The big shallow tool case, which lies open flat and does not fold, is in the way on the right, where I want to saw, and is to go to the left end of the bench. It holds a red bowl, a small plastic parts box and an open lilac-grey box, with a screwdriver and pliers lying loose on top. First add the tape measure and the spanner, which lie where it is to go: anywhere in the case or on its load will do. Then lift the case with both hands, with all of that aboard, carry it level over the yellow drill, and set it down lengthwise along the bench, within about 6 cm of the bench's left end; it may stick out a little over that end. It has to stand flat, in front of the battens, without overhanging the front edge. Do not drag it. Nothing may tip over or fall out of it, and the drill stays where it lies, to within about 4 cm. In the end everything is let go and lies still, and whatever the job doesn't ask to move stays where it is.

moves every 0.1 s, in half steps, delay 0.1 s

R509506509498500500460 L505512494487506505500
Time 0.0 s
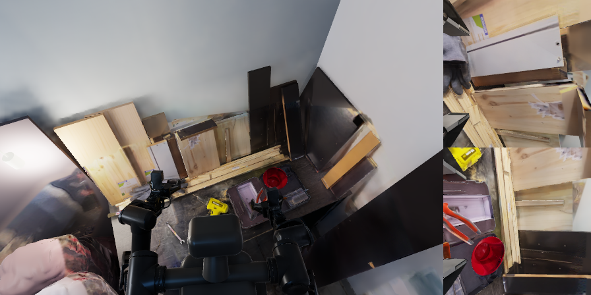C558 R540802368483561578598500522107e564795259 L426798389508556583600499491107e410796278

R518510518494498499460 L507522487477510508500
R533516531492496497460 L512528485465518513500
R544516545490496495460 L506540479454522518500
R555524552488496495460 L503552470441528524500e371394604
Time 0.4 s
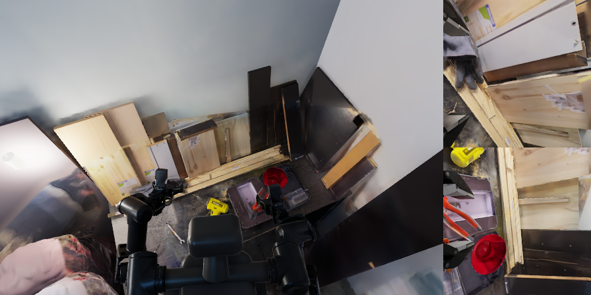C558 R544805372482565574597500524061e567795265 L430803386512568572598502483107e403791286

R558522560488496495465e565484575 L502558462435534528500e388378615
R562524560486496495481e571474573 L492560457435540532500e402364615
R570522563487498493493 L484558456438544534500e425358611
R564524561486496495500 L480546462454546534500e451366592
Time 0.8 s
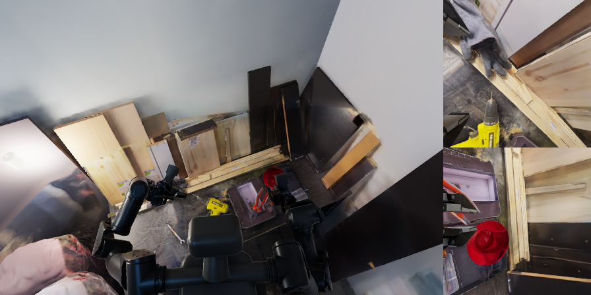C558 R555811382481572567596500527021e579792279 L434814378515591538590503457107e387773303

R559526558486494495500 L492538461465550527500
R560526558486496495500 L492530461476552524500
R560526558486496495500 L492526459480556520500
R560526558486494495500e562436562 L492522455484560517500
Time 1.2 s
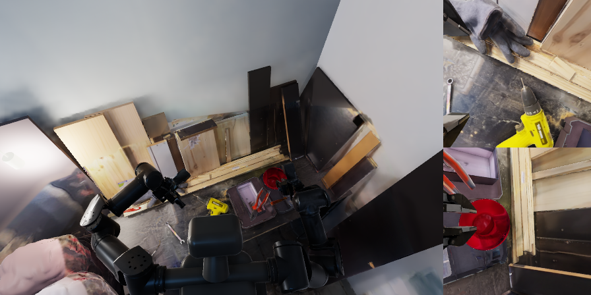C558 R566817393481579558595500531021e589784291 L433822369508599511569502428107e381752318

R562526559485494492500e558428564 L495520451488564515500e492430521
R571526557485496490500 L495520445491568511500e485420513
R562522559487496493500 L487516446493566511500
R564522559487496493500 L483514450497562508500
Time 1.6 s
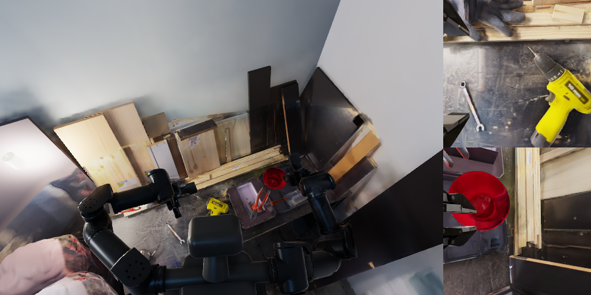C558 R578823404481586548594501535021e598773303 L433827360503600501531500405107e379739321

R562522560486496495500 L487514450500562504500
R559518556486496495500 L485514446498562502500
R551516551488496495500 L485512446498562502500
R540508542492498495500 L483512448500562502500
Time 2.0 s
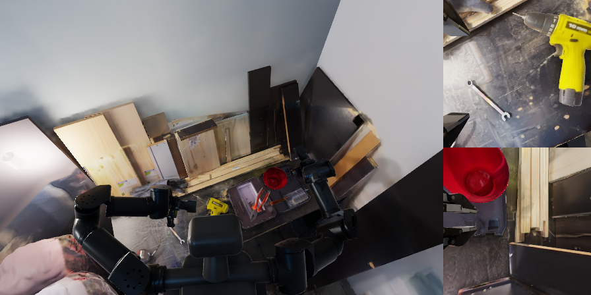C558 R588829413482590539593502538021e599764315 L432829352501600500491500400107e376729319

R527506533494498497500 L485512448500562502500
R510502521 L485514448498560502500
R501500510 L487514450498558502500
R496498504 L488510461498546502500
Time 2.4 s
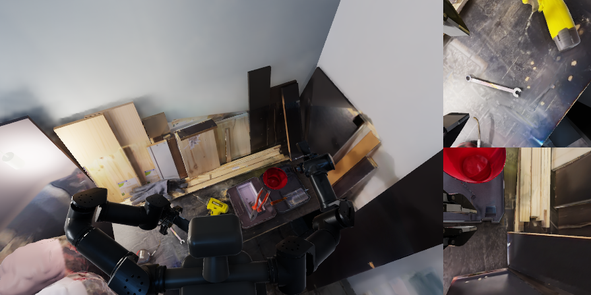C558 R594831419484592535592501539021e595759324 L430832341501600500444501417107e373721316

L489506467498536502500
L494504483500518502500
L497502494
hold
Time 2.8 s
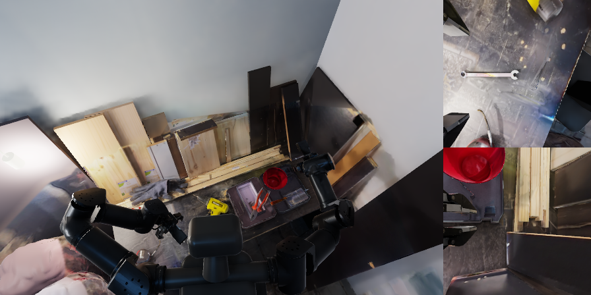C558 R594831419484592535592502539021e595759324 L429833336500600499428500430107e373717316

hold
hold
hold
L500524500500500500460
L498548498500500500460
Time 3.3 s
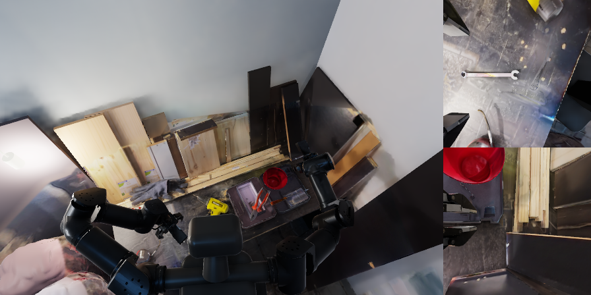C558 R594831419484592535592502539021e595759324 L429834337500600500428500430103e374718317

L496568496500502500460
L496576496498502500472
L497564494498500502485
L499548494498500502493
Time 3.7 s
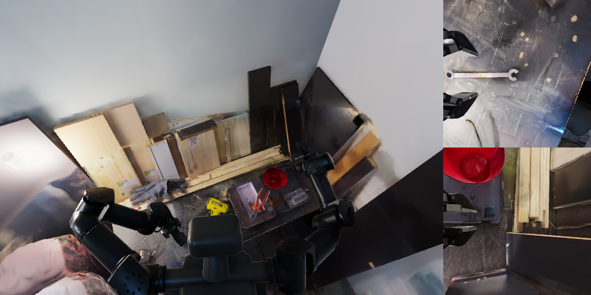C558 R594831419484592535592502539021e595759324 L428846337500600500428500431056e377725321

L500532496
L500524498
L502514498500500500460
L502506498500500500460
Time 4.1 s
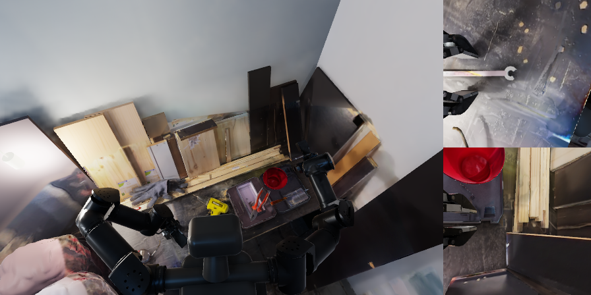C558 R594831419484592535592502539021e595759324 L428852336499600500428499431046e379729323

L500500500500500498460
L498502498500498500478
L500500500500500500493
L500500500500500500493
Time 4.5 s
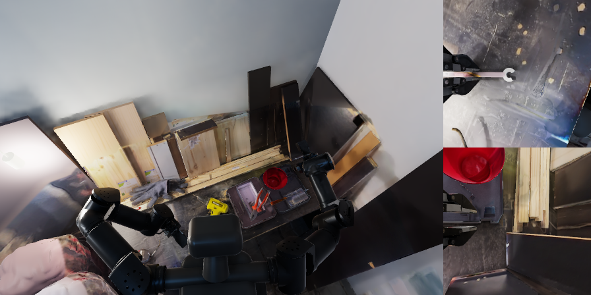C558 R594831419484592535592502539021e595759324 L429852336499600500428499431008e379729323

L500504502500500500493
hold
L500474500
L500448500
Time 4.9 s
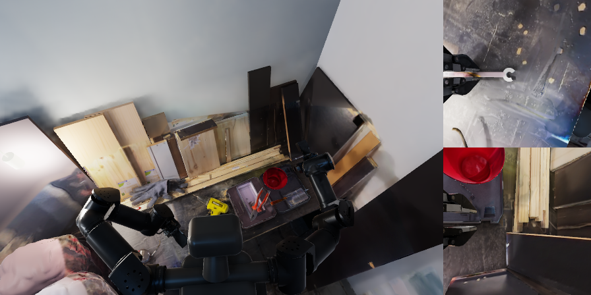C558 R594831419484592535592502539021e595759324 L428851336499600500428499431008e379728323

L515412510502502498493
L528390517
L565406535505508494493
L595432552507512493493
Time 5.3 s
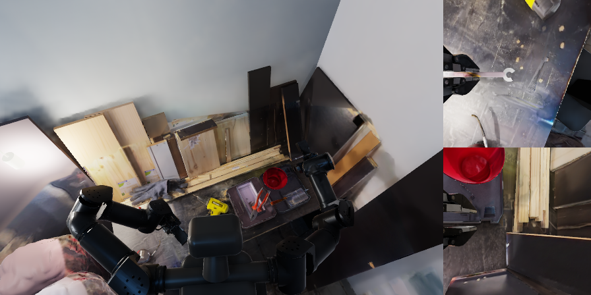C558 R594831419484592535592502539021e595759324 L433835337500600499427499432008e378719321

L615466554507516493493
L621488554507516491493
L623500553505516490493e573534558
L623500553505516490493
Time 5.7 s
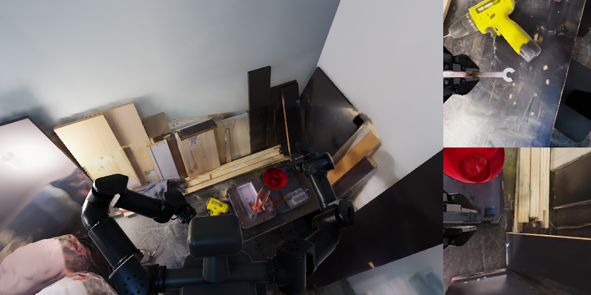C558 R594831419484592535592502539021e595759324 L454828348505600503420506440008e389719331

L624502551505516490493
L622500550505514492493
L622500550505514492493
L624500551505516492493
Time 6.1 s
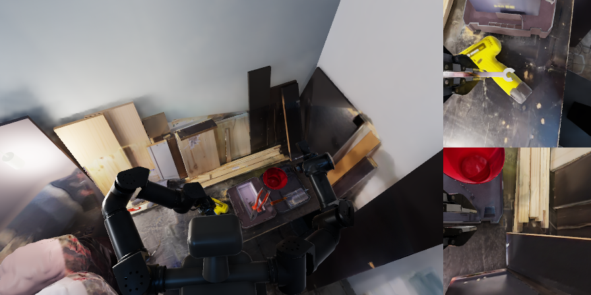C558 R594831419484592535592502539021e595759324 L478828358511599506415513449008e405725340

L622504550505514492493
L620506550505514492493e581550514
L598530542503512494493e570566505
L581554530501506494493
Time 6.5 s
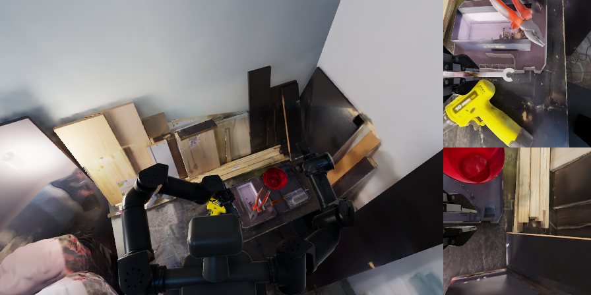C558 R594831419484592535592502539021e595759324 L502830369516598508411518459008e421731344

L549566517
L529562509
L510550503e511556487
L506534499e499552486
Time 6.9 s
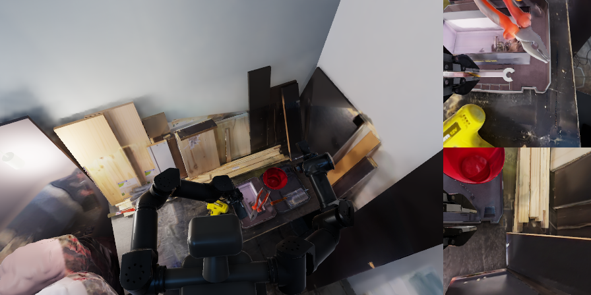C558 R594831419484592535592502539021e595759324 L511841373518598509410520461008e431742344

L504518496
L500506500
hold
hold
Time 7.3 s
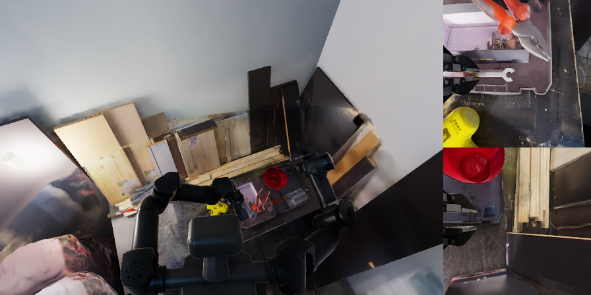C558 R594831419484592535592502539021e595759324 L512844373518598508410520461008e432747342

hold
L498500500500502500514
L498500500500502500509
L498500502500500500507
Le494510497
Le494510497
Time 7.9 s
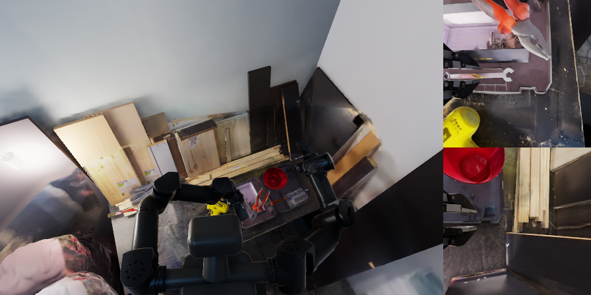C558 R594831419484592535592502539021e595759324 L512844373518598508410520462017e431748342

hold
hold
L496470498
L490442495
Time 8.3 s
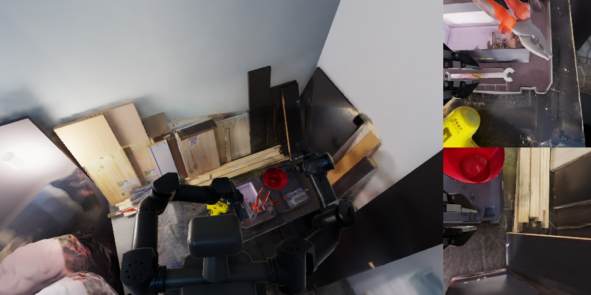C558 R594831419484592535592502539021e595759324 L511843372518598508410520461017e430748342

L473418493500496498500
L457412488500492500500e426472499
L422436474500482502540e403486484
L400462460498474500540
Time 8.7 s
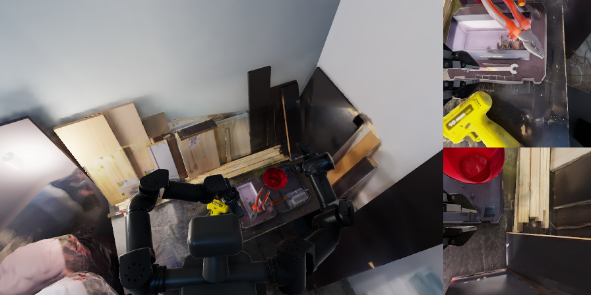C558 R594831419484592535592502539021e595759324 L504829370517598508412519457022e418742342

L378486450494472501540
L374492449494470503540
L373498445494468503540
L375498443496468504536
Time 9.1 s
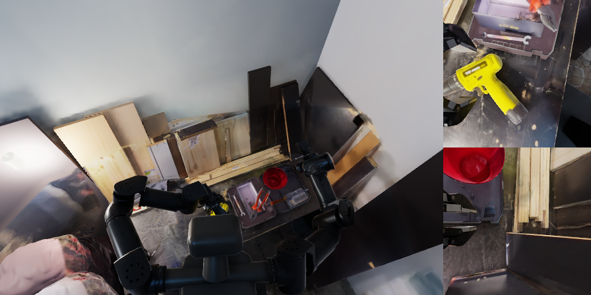C558 R594831419484592535592502539021e595759324 L480826360514599508423516439079e397741334

L377500441496468504520
L379502440494468503509
L380504436494468503500
L382504434494468503500
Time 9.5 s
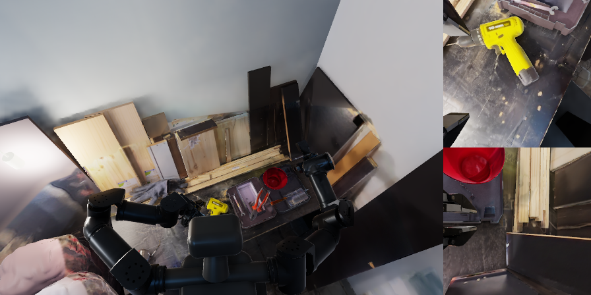C558 R594831419484592535592502539021e595759324 L455826349510599507438512422107e379739320

L385506428494468503500
L384508430496468504500
L385508424494466503500
L385508422493466505500
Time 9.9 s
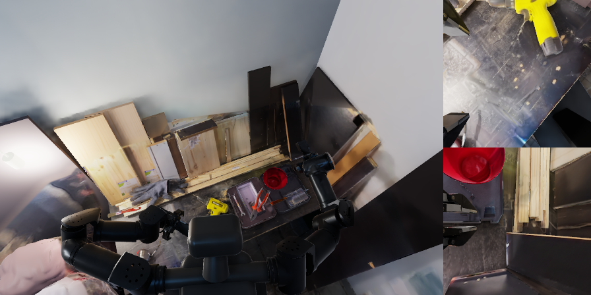C558 R594831419484592535592502539021e595759324 L432828335506600505457507410107e365736298

L387510422495468506500
L390510419494466503500
L390510419494466503500
L389510421494466503500
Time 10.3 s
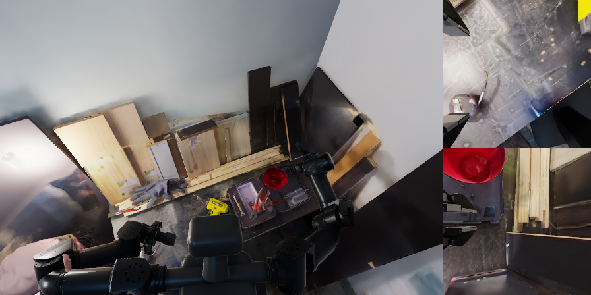C558 R594831419484592535592502539021e595759324 L410829320503600503479503402107e358732270

L406510432494472503500
L425508450495478506500e513464435
L460502476500490504500e504474476
L483500488
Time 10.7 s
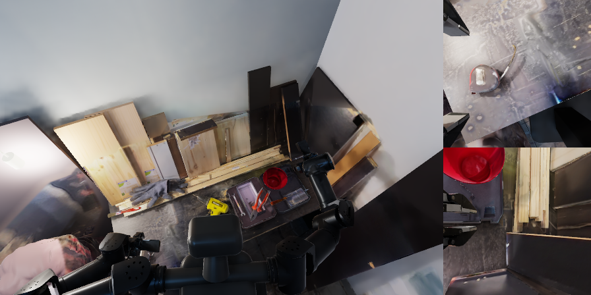C558 R594831419484592535592502539021e595759324 L394831308501600500496500400107e360727250

L496500496
L496498500
L496498500
hold
hold
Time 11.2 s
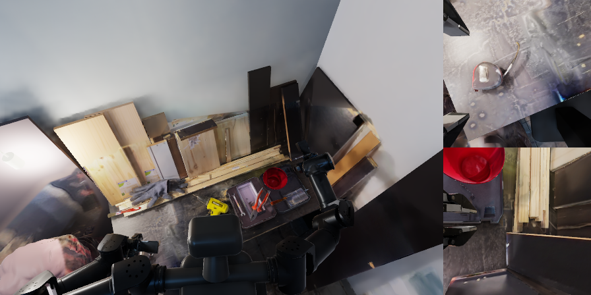C558 R594831419484592535592502539021e595759324 L393831308500600500496500400107e360726249

hold
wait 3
L500522500500496500500
L500542500500492500500
L502558498498490500500
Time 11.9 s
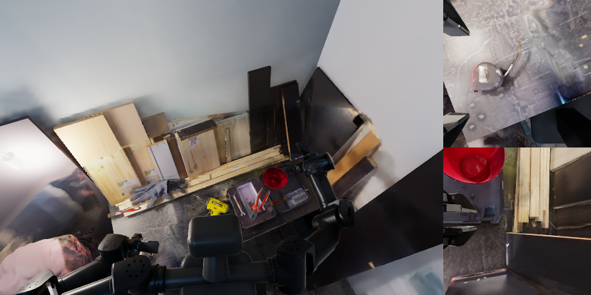C558 R594831419484592535592502539021e595759324 L393834308500600501498501400107e360726251

L502564498498492500500
L500558498
L498550498498498502500
L498542498
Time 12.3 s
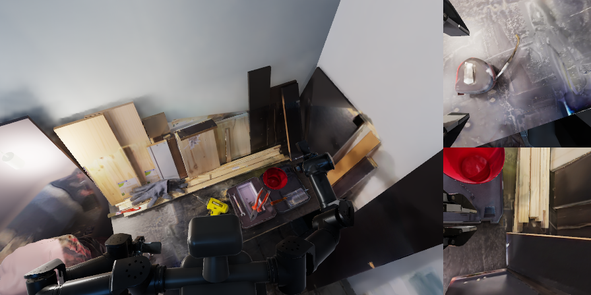C558 R594831419484592535592502539021e595759324 L393845307500600500503500400107e358731260

L498538500
L498524500500500500460
L498510498500500500460
L500502498500500500460
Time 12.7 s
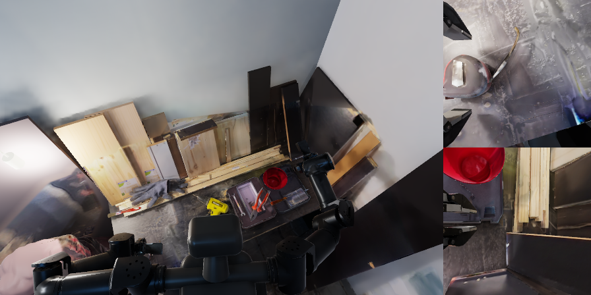C558 R594831419484592535592502539021e595759324 L393851308500600500504500400089e358733266

L500502498500500500460
L500502498500500500460
L500500500500500500460
L500500500500500500460
